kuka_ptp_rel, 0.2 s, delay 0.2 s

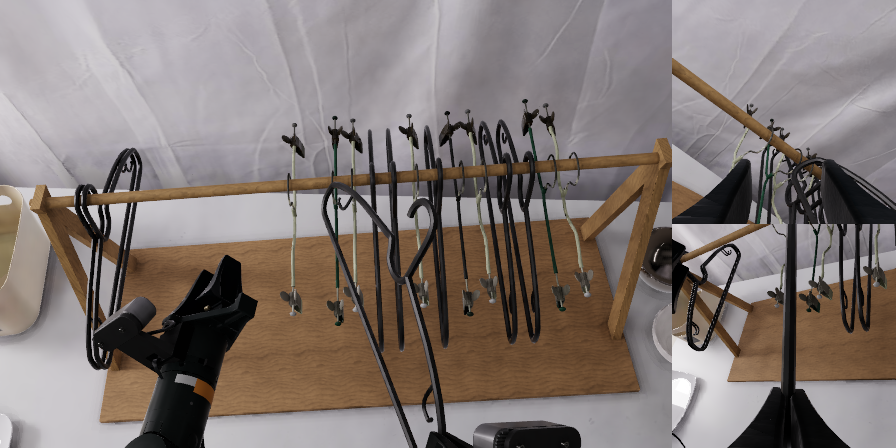R joints 65 67 -87 -32 64 71, 185 -35 445, 68 54 -50, 27 -82 -51, 4. L joints -30 62 -62 68 28 -114, 353 213 443, 99 -2 -11, 6 -72 69, 37. Camera 10 -1 1075, 55 12 -83, 10 -99 -8

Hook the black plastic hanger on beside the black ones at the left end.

R: PTP_REL {A1 -1.36, A2 0.61, A3 1.23, A4 -1.64, A5 -2.07, A6 -4.34}
R: GRIP(0.0)
L: GRIP(35.6)
